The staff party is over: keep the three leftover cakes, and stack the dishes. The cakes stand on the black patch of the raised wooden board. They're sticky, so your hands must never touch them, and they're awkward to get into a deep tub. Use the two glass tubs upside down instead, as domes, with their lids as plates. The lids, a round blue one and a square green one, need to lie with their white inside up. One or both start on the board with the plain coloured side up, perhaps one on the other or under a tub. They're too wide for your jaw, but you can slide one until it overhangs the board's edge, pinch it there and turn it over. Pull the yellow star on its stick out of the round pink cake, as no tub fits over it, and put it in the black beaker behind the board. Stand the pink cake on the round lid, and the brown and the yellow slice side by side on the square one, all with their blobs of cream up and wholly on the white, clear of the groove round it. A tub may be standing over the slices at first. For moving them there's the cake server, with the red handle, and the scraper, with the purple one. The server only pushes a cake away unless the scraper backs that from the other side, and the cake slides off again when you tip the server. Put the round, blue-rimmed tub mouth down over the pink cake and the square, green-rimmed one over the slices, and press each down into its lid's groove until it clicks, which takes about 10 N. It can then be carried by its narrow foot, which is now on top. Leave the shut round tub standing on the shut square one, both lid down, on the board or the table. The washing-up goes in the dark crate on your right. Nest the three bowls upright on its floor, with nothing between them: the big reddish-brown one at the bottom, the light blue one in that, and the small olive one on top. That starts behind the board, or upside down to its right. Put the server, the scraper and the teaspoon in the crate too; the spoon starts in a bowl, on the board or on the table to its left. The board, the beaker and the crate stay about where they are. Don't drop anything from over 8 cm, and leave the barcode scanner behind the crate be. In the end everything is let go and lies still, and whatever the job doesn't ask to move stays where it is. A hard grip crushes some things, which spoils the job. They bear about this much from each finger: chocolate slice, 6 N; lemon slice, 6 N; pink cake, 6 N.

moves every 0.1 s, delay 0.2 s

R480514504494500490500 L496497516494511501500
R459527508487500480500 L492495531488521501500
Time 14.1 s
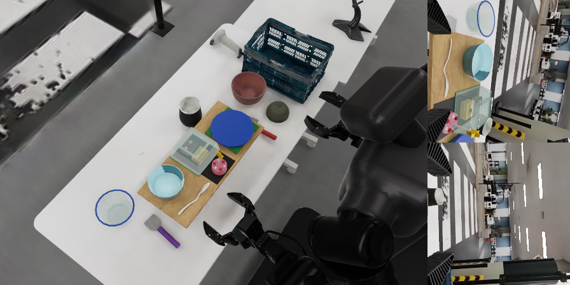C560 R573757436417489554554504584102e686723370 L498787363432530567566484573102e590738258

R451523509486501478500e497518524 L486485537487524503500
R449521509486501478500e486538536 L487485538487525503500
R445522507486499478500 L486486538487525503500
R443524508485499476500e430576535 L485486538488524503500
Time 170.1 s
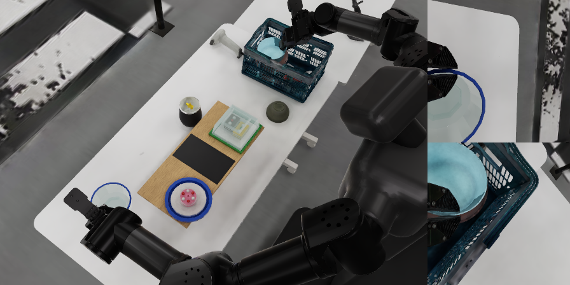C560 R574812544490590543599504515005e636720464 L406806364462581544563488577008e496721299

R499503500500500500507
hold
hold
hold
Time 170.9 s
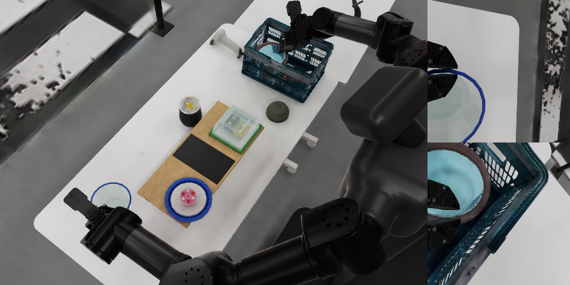C560 R575813544490590543599504515011e635720463 L406806364462581544563488577008e496721299

R498468501
R498482500
R499494501
hold
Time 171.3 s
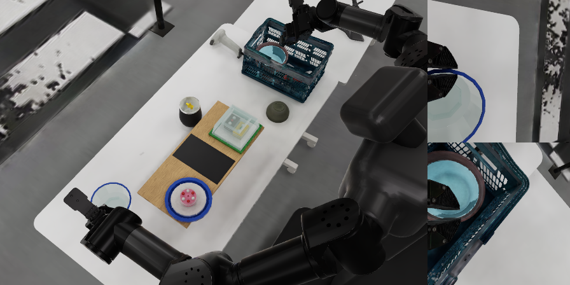C560 R575802545490589544599504514011e639717464 L406806364462581544563488577008e496721299

hold
R498481481505496502515
R496463463510493504515
R495461452511490505527
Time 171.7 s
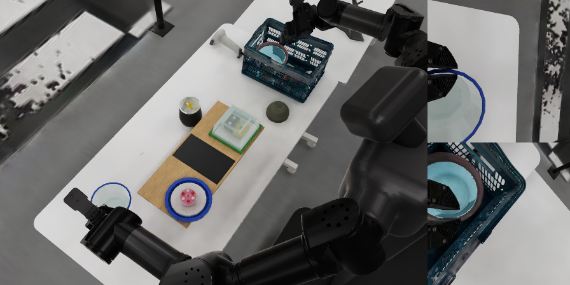C560 R574799543488588546599505516015e644713464 L406806364462581544563488577008e496721299

R494466447511489505520
R495476443511489504528
R494485439510490504520
R494496434509490504528
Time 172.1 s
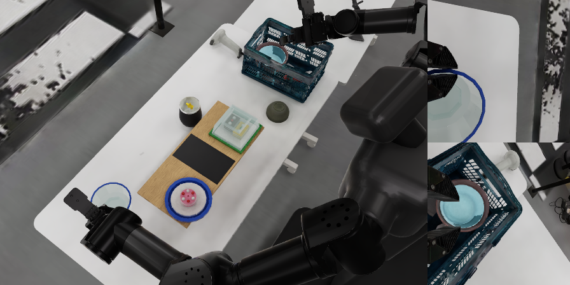C560 R572782525475576560595508529044e661700463 L406806364462581544563488577008e496721299

R496502433510490504520
R497506432510491504528
R497507433509491504520
R497515442508491505523
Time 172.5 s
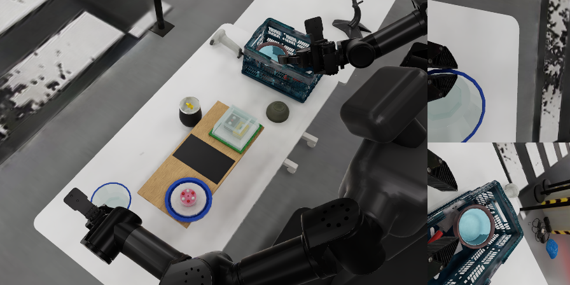C560 R568780500462562568590507543074e665697461 L406806364462581544563488577008e496721299

R499522452509492505515
R502537468510493504513e514553467
R502548480510492504507e512553462
R506559494510493503500
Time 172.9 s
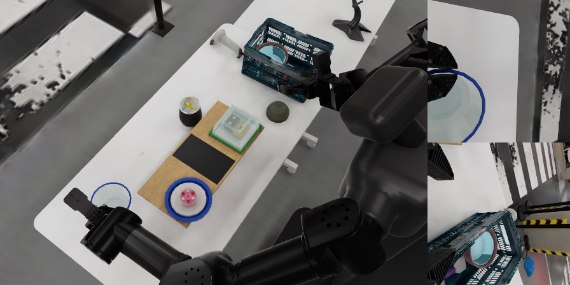C560 R565786479447547570582507557098e668714452 L406806364462581544563488577008e496721299

R505563500511493504500
R505558502510494503500
R505551502508495502500
R502533504506497501500
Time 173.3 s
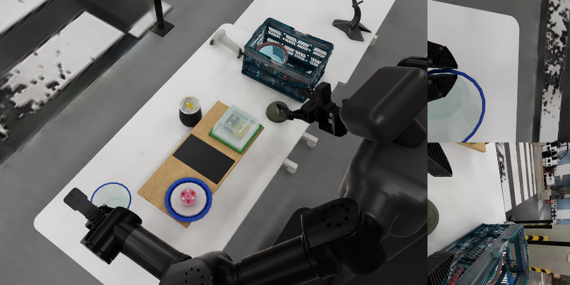C560 R566810477437533570575503566101e668733438 L406806364462581544563488577008e496721299

R502521503504498500500
R500507503
R501503501
Re501502496
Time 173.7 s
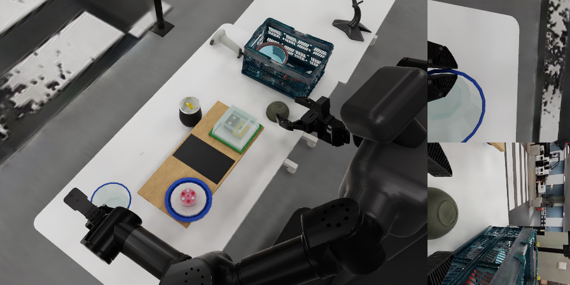C560 R567819478434528569572500569101e664742430 L406806364462581544563488577008e496721299

hold
hold
hold
hold
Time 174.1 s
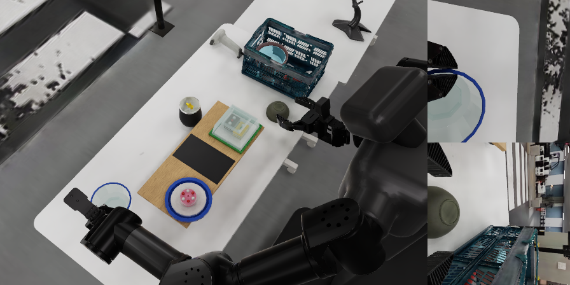C560 R567819478434528569572500569101e662744428 L406806364462581544563488577008e496721299

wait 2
R491515508
R482530515
R484526517
R491518515
R497509508500501500460
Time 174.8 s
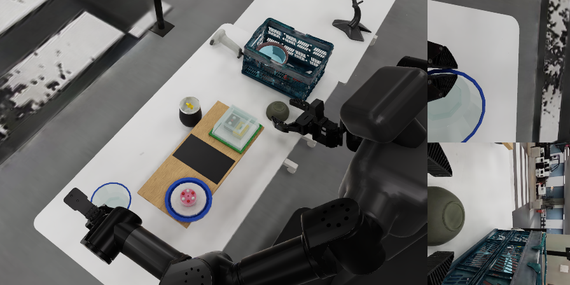C560 R561828481433528569572500570101e657748426 L406806364462581544563488577008e496721299

R499502503500501500460
R500500501500501500460
R500500501500501500460
R500500501500500500460
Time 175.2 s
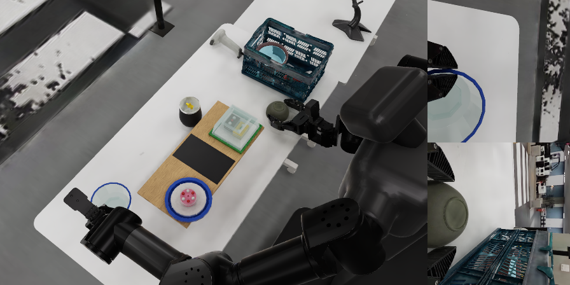C560 R560830483433528569572500569091e652751424 L406806364462581544563488577008e496721299

R500500501500500500460
R500495501
R500490501
R500481500
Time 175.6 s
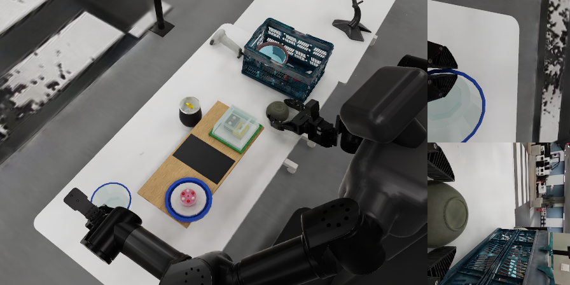C560 R560829483434528569572500569091e654750425 L406806364462581544563488577008e496721299

R500474499
R499468499
R499467499
R499480498
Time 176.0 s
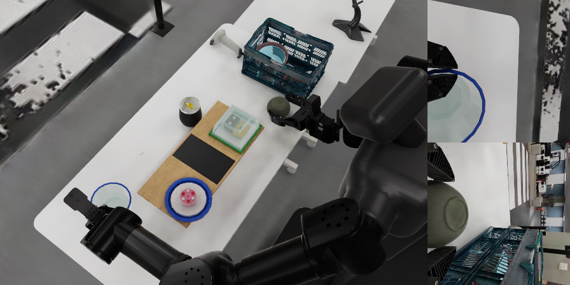C560 R560820484434528570573500569091e659745429 L406806364462581544563488577008e496721299

R499493498e505498498
hold
hold
hold
